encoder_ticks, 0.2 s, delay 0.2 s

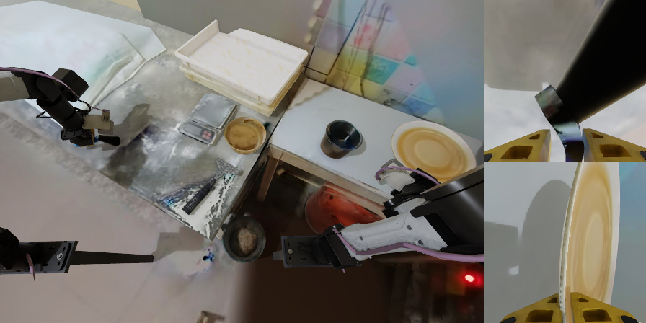R joints -69 97 18 55 -28 -99, 202 -708 75, 73 -59 -35, 24 -26 93, 3. L joints -13 116 84 -59 -6 63, 363 335 50, 0 11 -99, -97 -25 -3, 20. Camera -21 -177 615, 46 -1 -89, -2 -100 0
1265,3153,2256,2676,1733,926,3,1901,3367,3002,1372,1979,2761,20

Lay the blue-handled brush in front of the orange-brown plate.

1265,3153,2256,2676,1733,926,0,1864,3394,3045,1319,2011,2462,0
